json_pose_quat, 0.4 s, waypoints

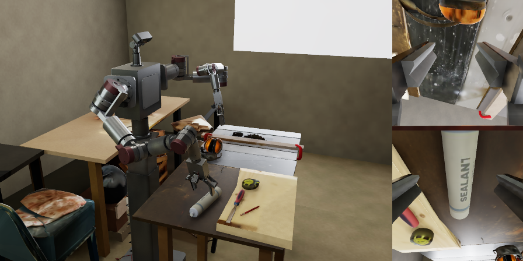R 494 -409 89, 7 33 -94, -98 21 0, 81. L 386 261 194, 26 -14 -96, -15 97 -18, 49. Camera 942 -1736 901, -32 88 -34, 94 34 0
{"right": {"position": [0.494, -0.409, 0.089], "rotation": [0.135, -0.621, 0.765, 0.109], "gripper": 0.081}, "left": {"position": [0.386, 0.261, 0.194], "rotation": [0.122, -0.088, 0.985, -0.083], "gripper": 0.049}}

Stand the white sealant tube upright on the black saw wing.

{"right": {"position": [0.491, -0.390, 0.038], "rotation": [0.208, -0.621, 0.746, 0.122], "gripper": 0.073}, "left": {"gripper": 0.050}}
